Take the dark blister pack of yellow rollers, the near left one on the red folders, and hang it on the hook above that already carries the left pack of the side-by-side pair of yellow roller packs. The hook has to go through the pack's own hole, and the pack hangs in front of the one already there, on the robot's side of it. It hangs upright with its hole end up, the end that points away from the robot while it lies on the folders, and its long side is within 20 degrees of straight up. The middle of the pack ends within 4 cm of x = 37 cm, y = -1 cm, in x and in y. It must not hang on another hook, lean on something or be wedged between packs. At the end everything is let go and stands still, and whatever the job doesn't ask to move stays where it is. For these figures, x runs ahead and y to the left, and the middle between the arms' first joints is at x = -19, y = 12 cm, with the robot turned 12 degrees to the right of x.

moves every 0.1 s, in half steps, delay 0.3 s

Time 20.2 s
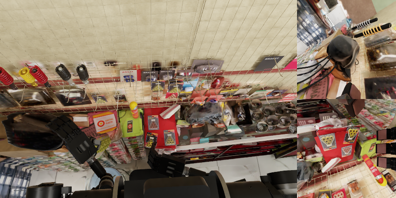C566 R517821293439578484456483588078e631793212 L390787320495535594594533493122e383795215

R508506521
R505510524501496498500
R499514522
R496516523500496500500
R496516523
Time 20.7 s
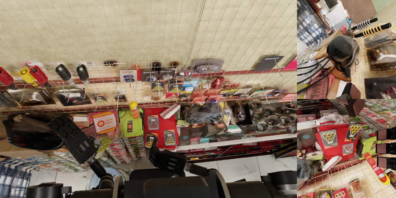C566 R519822298440578484455483588078e633795217 L390787320495535594594533493122e383795215

R496516523501496498500
R494518519
R490518517501496498500
R489518515500494500500
R491518516502494501500
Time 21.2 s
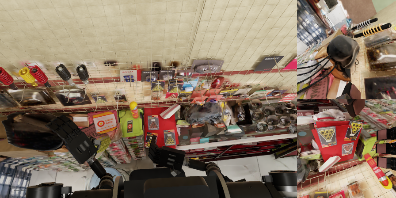C566 R517827304441579482452483586078e634797227 L390787320495535594594533493122e383795215

R490520517501494498500
R490520517
R490518517500496500500
R489518515500494500500
R491518516501496498500
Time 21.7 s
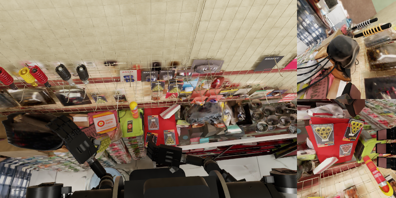C566 R514832308443579479447483583078e634798236 L390787320495535594594533493122e383795215

R491518516501496498500
R489518515500494500500
R488520517500494500500
R490520517501496498500
R491518516501496498500
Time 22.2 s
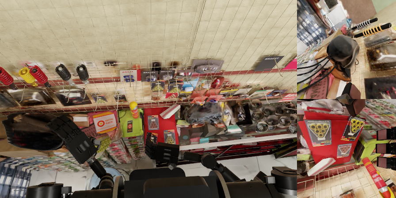C566 R511838312444580477443483580078e632798244 L390787320495535594594533493122e383795215

R489518515500494500500
R489518515
R490518517500496500500
R488518517501494498500
R488518517501496498500
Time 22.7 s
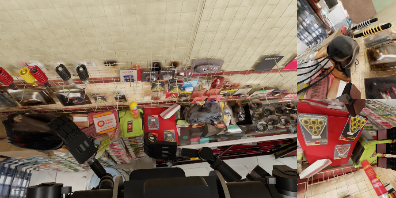C566 R509843317446580475439483578078e629798252 L390787320495535594594533493122e383795215

R489518515500496500500
R492516512500496500500
R496510509
R494508508500496500500
R493510510
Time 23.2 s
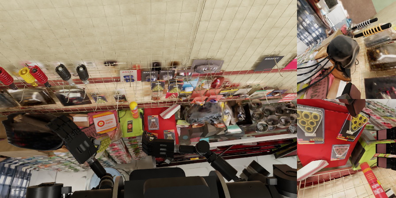C566 R506848321448581473436483575078e625797258 L390787320495535594594533493122e383795215

R493512510
R494510508500498500500
R494508508
R494508508501498498500
R495508506
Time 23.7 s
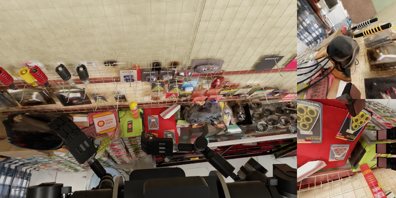C566 R504851323448581472434483573078e622796261 L390787320495535594594533493122e383795215

R496506505500498500500
R496506505
R498506505500498500500
R498504504
R498504505
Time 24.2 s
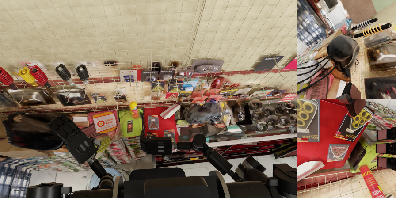C566 R503853325449581471433483572078e620795264 L390787320495535594594533493122e383795215

R497504503
R497502503500498500500
R498502504
R498502504
R497504501
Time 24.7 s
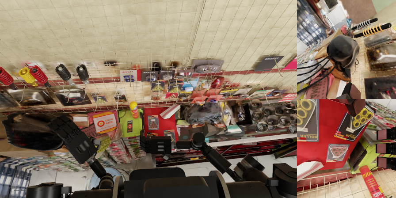C566 R502854326450581470431484571078e618795265 L390787320495535594594533493122e383795215

R497504501
R498502504500498500500
R498502504
R498502504
R498504504
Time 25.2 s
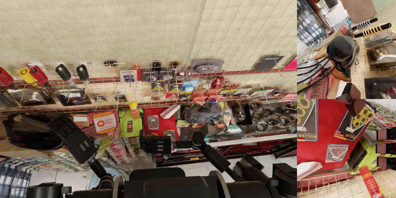C566 R502855326450581470431483570078e617794267 L390787320495535594594533493122e383795215

R498504504
hold
hold
hold
hold
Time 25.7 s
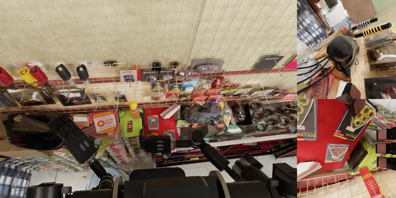C566 R502856327450581470431484570078e616794268 L390787320495535594594533493122e383795215

hold
R499510502500498500500
R498518504
R498522504497498501500
R499524502
R499520502
R499518502
R500518500
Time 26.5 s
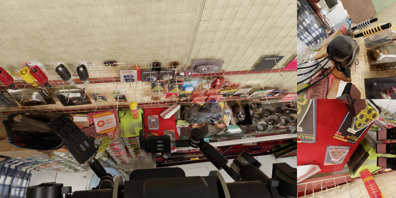C566 R501861328450581469430484569078e613793270 L390787320495535594594533493122e383795215

R500516500
R500510500
R500502500500500500464
R500500500500500500464
hold
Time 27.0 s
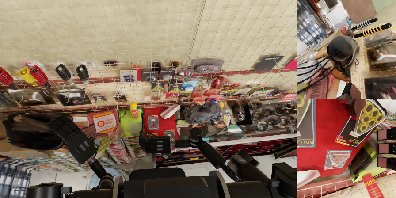C566 R501865328450581468430484569078e610792272 L390787320495535594594533493122e383795215

hold
hold
hold
hold
R500492500
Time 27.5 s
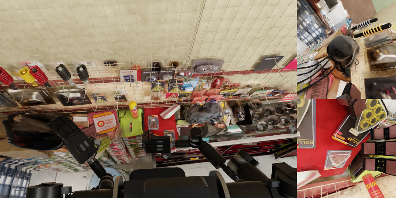C566 R501865328450581469430484569043e610792272 L390787320495535594594533493122e383795215

R500482500
R500476500
R500474500
R500474500
R500480500
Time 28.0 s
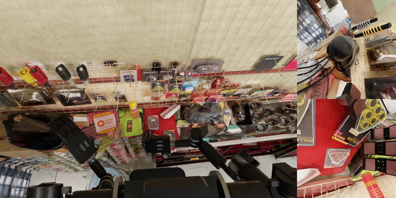C566 R501861328450581468430484569043e611792271 L390787320495535594594533493122e383795215

R500492500
hold
hold
hold
R499494502503498499500e502500501
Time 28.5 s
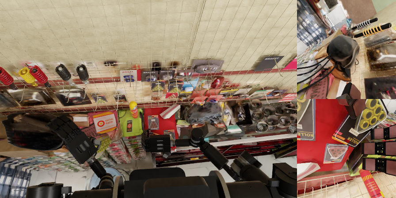C566 R501857328450581468430484569043e614793270 L390787320495535594594533493122e383795215

R498476505511494500500e507500499
R496452509523488502500e512502497
R497430512534484502500e518504495
R500414515543482502500e522504495
R505402518551482499500e526504496
R511394518556482497500e527504494
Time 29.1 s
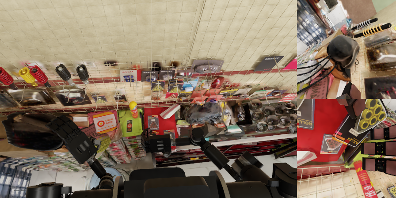C566 R500847330452585479424472559043e617793270 L390787320495535594594533493122e383795215

R520388518561482497500e527502494
R527388519559486496500e528502495
R532392517558490493500e527502494
R534396513556492492500e525502494
R533408509549494494500e522500495
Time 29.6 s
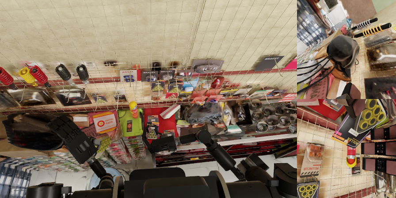C566 R504818335455587519416452523043e623794268 L390787320495535594594533493122e383795215

R532424508540496494500e518500495
R524444504528498495500e512500497
R514468502517500497500e510500498
R506488501505500498500e504500500
hold
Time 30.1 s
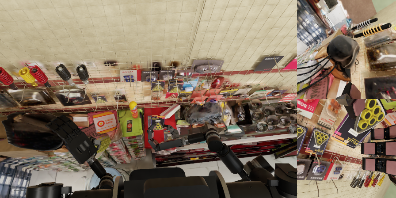C566 R513794337458574552412453497043e629794267 L390787320495535594594533493122e383795215

hold
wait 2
R502482516e503492523
R506438551498500499500e506472575
R507404571496500498500e509454612
R506416555e508458589
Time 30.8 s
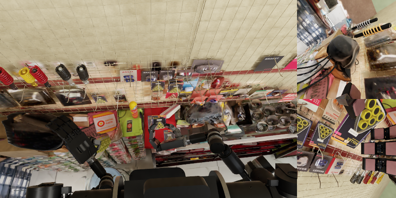C566 R514792339459574554412453497043e630793271 L390787320495535594594533493122e383795215

R503464523e503482537
R500494504
hold
hold
hold
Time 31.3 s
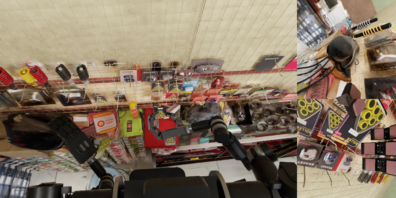C566 R515777349460575552411454497043e631786286 L390787320495535594594533493122e383795215

R500488504
R500478509
R499482506
R497480507
R498476510
R500474511501502498500
R498474510
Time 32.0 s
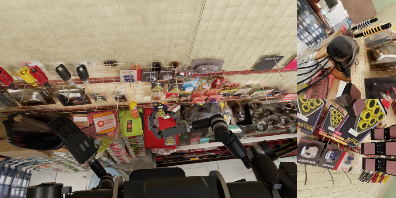C566 R514773351460575552411454497043e630785289 L390787320495535594594533493122e383795215

R497480507
R499490508
R500496509
R500496509
R499496508
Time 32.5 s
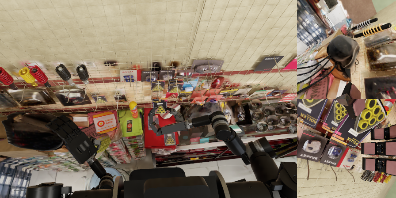C566 R514768353461575553411455498043e628782293 L390787320495535594594533493122e383795215

R498498504
R500500504
R499502506
R500504504
R500502504
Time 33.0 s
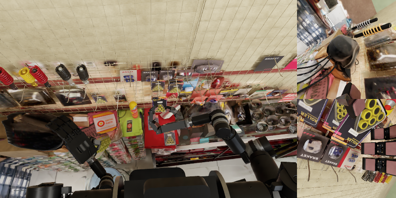C566 R514767355461575553411455498043e628782294 L390787320495535594594533493122e383795215

R500502504
R500502504
hold
R499502502
R498502504
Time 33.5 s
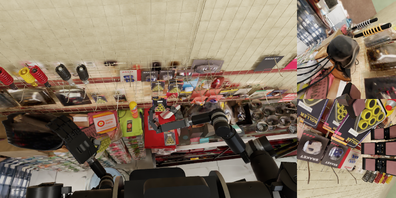C566 R514768356461575553411455498043e628781294 L390787320495535594594533493122e383795215

R500502504
R500502504
R500502504
R500502504
R498502504
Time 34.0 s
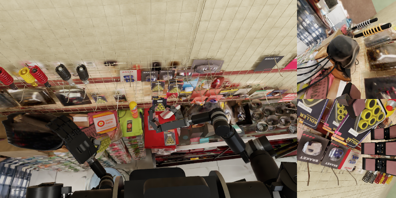C566 R514768357461575553411455498043e628781295 L390787320495535594594533493122e383795215

R499502502
hold
hold
hold
hold
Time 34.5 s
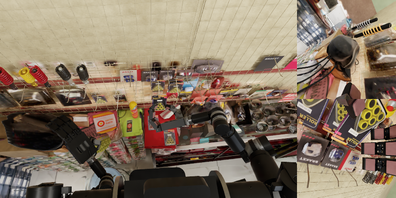C566 R514769358461575553411455498043e628781295 L390787320495535594594533493122e383795215

R500504504
R500506509502500501500
R499508513506500501500
R500510515506500501500
R501510518506500501500
R501510518509500500500
R500506511
R500504511504500500500
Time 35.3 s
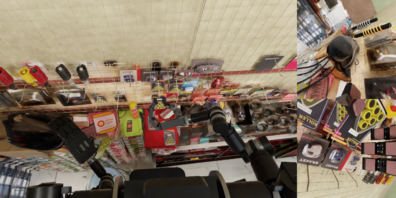C566 R514771362460572557411454495043e628781295 L390787320495535594594533493122e383795215

R498504514511500500500
R499504513511500500500
R501504512509500500500
R501504513509500500500
R500504511506500501500
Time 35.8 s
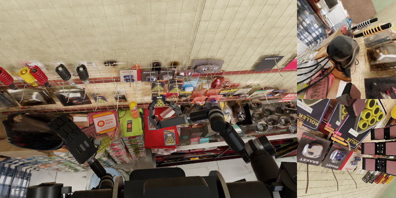C566 R513772365460567563411455491043e629781295 L390787320495535594594533493122e383795215

R500502509506500501500
R499502506
R499502506503500499500
R499502506504500500500
R499502506506500501500
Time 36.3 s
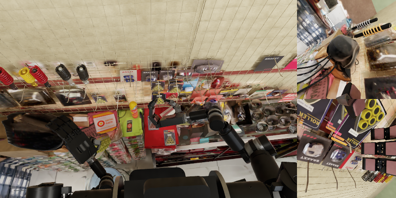C566 R513773368460563567411455488043e629781295 L390787320495535594594533493122e383795215

R499502506
R499502506502502501500
R500500504504500502500
R501502503
R500502504501500498500
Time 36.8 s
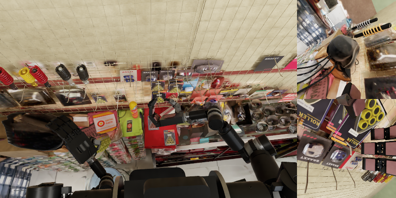C566 R513773370460560570411456487043e629781295 L390787320495535594594533493122e383795215

R500500504503500499500
R500500504
R500502504502502501500
R498502504
R499502502503500499500
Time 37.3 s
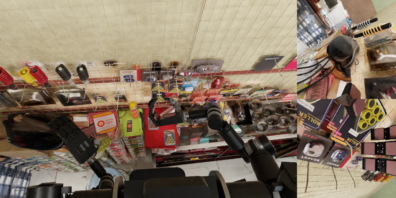C566 R513773371460558571411456486043e629781295 L390787320495535594594533493122e383795215

R500502504
R500502504502500501500
R500500504504500502500
hold
R499502502501500498540
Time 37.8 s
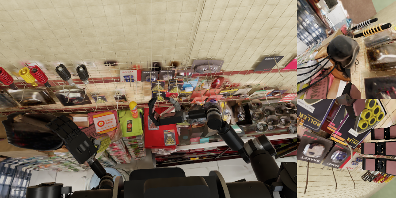C566 R513774372460556572411456485043e629781295 L390787320495535594594533493122e383795215

R500502500500500500540
R500500500500500500513
hold
hold
hold
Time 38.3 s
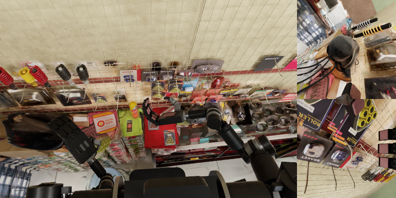C566 R513774372460555573411456485084e629781295 L390787320495535594594533493122e383795215

hold
hold
hold
hold
hold
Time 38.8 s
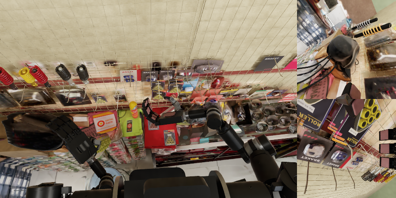C566 R513774372460555573411456485084e629783292 L390787320495535594594533493122e383795215

R498502484e502506490
R500508443e509522465
R501508402500498500500e515538439
R504502383e516540426
R507496391e514534430
R506494428e511522452
R503498473e505508480
hold
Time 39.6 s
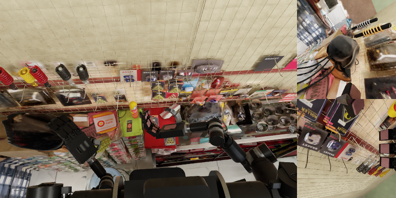C566 R514774348460556573411457484084e632789282 L390787320495535594594533493122e383795215

hold
hold
hold
hold
hold
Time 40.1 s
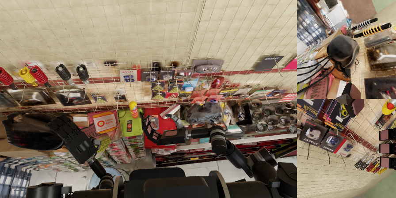C566 R514774345459555573411456484084e633791277 L390787320495535594594533493122e383795215

hold
hold
hold
hold
hold
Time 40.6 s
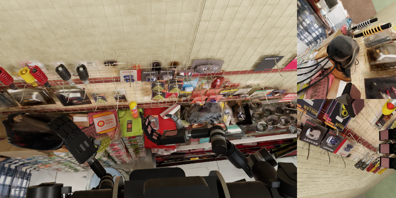C566 R514774345460555573411456484084e633791277 L390787320495535594594533493122e383795215

hold
hold
hold
hold
hold
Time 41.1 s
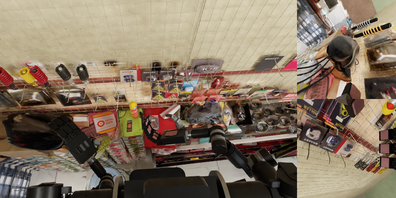C566 R514774345460555573411456484084e633791277 L390787320495535594594533493122e383795215

done
